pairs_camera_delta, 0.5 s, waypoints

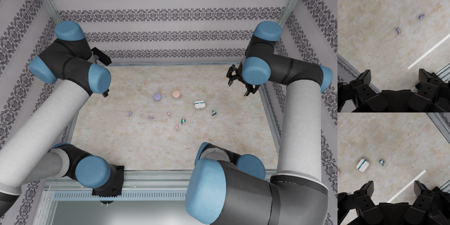R 305 -105 806, 2 49 87, 73 59 -35, 72. L -304 -100 803, -1 51 86, 75 57 -33, 85. Camera 951, -2 -49 -87

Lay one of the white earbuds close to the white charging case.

R: position x=-37 y=+69 z=+196 rotation rx=-0.1 ry=+8.7 rz=+15.5 grip=-33 | L: position x=+0 y=+0 z=+0
